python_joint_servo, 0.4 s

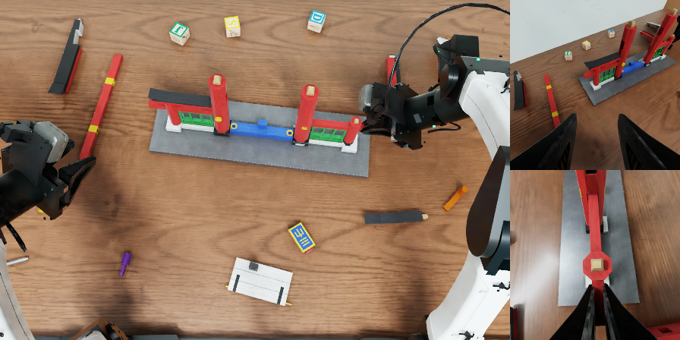R joints -5 118 86 -58 -42 -89, 396 -178 93, 7 65 -75, 99 -11 0, 10. L joints 36 70 52 -45 57 59, 288 293 218, 70 -51 -50, -59 -81 0, 44. Camera 31 37 885, 33 -1 -94, 1 -100 1
right.servo_j([-0.091, 2.055, 1.509, -1.010, -0.736, -1.561])
right.gripper.move(0.010)
left.servo_j([0.625, 1.224, 0.904, -0.792, 0.987, 1.027])
left.gripper.move(0.044)

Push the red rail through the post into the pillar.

right.servo_j([-0.090, 2.057, 1.516, -1.013, -0.734, -1.557])
right.gripper.move(0.026)
